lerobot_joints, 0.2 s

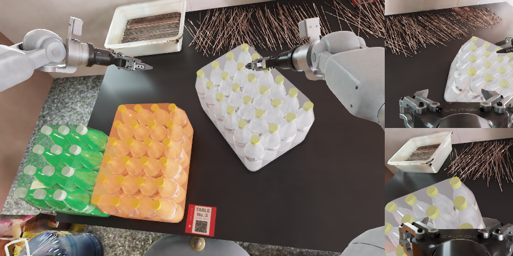R joints 15 48 -74 48 96 -20 -31, 717 -247 223, 52 55 -66, 43 -83 -35, 101. L joints 149 49 -96 -66 -99 26 28, 669 124 309, 35 -66 -67, -64 -69 34, 101. Camera 154 -211 858, 43 23 -87, 11 -97 -21
{"right_j1.pos": 15.1, "right_j2.pos": 48.2, "right_j3.pos": -73.7, "right_j4.pos": 47.6, "right_j5.pos": 95.9, "right_j6.pos": -20.3, "right_j7.pos": -31.5, "right_grip.pos": 100, "left_j1.pos": 148.8, "left_j2.pos": 48.8, "left_j3.pos": -96.0, "left_j4.pos": -65.7, "left_j5.pos": -98.7, "left_j6.pos": 25.9, "left_j7.pos": 28.2, "left_grip.pos": 100}

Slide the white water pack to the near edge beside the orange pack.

{"right_j1.pos": 14.9, "right_j2.pos": 48.8, "right_j3.pos": -73.7, "right_j4.pos": 49.9, "right_j5.pos": 96.3, "right_j6.pos": -21.1, "right_j7.pos": -32.8, "right_grip.pos": 100, "left_j1.pos": 148.8, "left_j2.pos": 48.8, "left_j3.pos": -96.0, "left_j4.pos": -65.7, "left_j5.pos": -98.7, "left_j6.pos": 25.9, "left_j7.pos": 28.2, "left_grip.pos": 100}
